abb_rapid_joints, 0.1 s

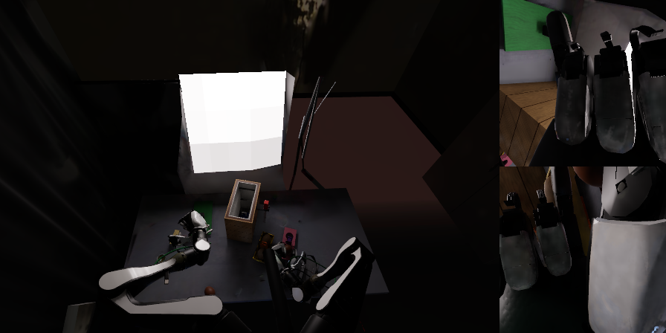R joints -68 -84 44 -145 -74 -16, 347 -123 52, 75 -44 -49, -50 -87 0, 54, tips 16 109 75, 17 31 81, 19 75 9, 38 72 0, 53 70 -9. L joints 26 -32 24 83 59 15, 340 355 201, 0 45 -90, 100 -6 -2, 54, tips 27 -114 71, 28 -35 74, 21 -77 4, 37 -74 -6, 52 -73 -17. Camera -126 69 1165, 67 -1 -74, 0 -100 1
T_ROB_R: MoveAbsJ [-68.0,-83.8,43.8,-145.2,-74.3,-16.4], vmax, fine, tool0;
T_ROB_R: g_MoveTo 53.5;
T_ROB_R: Set_thumb [15.6,109.3,75.3];
T_ROB_R: Set_index [16.9,31.0,81.4];
T_ROB_R: Set_middle [18.9,75.3,9.4];
T_ROB_R: Set_ring [37.7,72.4,-0.4];
T_ROB_R: Set_little [52.9,70.2,-8.7];
T_ROB_L: MoveAbsJ [25.7,-31.9,23.8,83.4,59.0,15.4], vmax, fine, tool0;
T_ROB_L: g_MoveTo 53.7;
T_ROB_L: Set_thumb [26.7,-114.0,71.0];
T_ROB_L: Set_index [27.7,-34.7,74.4];
T_ROB_L: Set_middle [21.0,-76.8,3.7];
T_ROB_L: Set_ring [37.2,-74.0,-6.2];
T_ROB_L: Set_little [52.4,-72.9,-17.3];

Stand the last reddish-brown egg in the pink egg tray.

T_ROB_R: MoveAbsJ [-61.2,-77.5,32.9,-138.0,-71.7,-23.3], vmax, fine, tool0;
T_ROB_R: g_MoveTo 64.4;
T_ROB_R: Set_thumb [15.5,109.8,75.3];
T_ROB_R: Set_index [16.8,30.5,81.5];
T_ROB_L: g_MoveTo 60.2;
T_ROB_L: Set_thumb [26.7,-113.5,71.0];
T_ROB_L: Set_index [27.7,-34.9,74.4];
